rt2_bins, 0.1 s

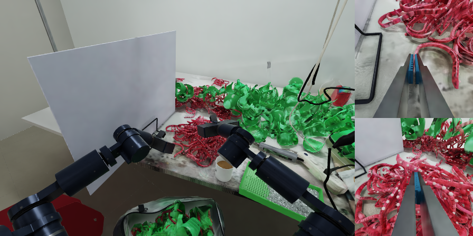R 831 -150 87, 87 23 -43, 26 -97 1, 0. L 754 42 25, 61 -41 -68, -56 -83 1, 3. Base. Camera 140 2 557, 85 -1 -53, -2 -100 -1

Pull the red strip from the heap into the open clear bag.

0 128 128 128 128 128 128 255 121 132 129 129 128 131 255 128 128 128
